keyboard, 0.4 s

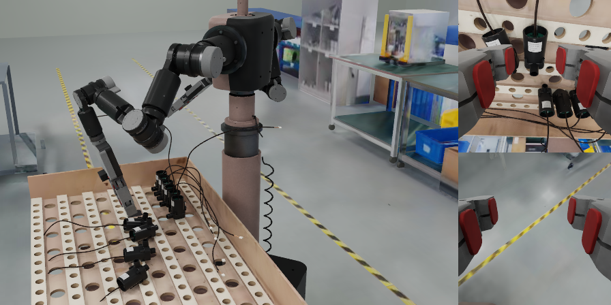R -283 703 2541, -70 65 29, 38 -1 92, 106. L -344 790 1610, 27 95 13, -41 -1 91, 66. Base. Camera 896, 0 34 94, 100 0 0

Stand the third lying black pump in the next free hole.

L> a3 f2 s2
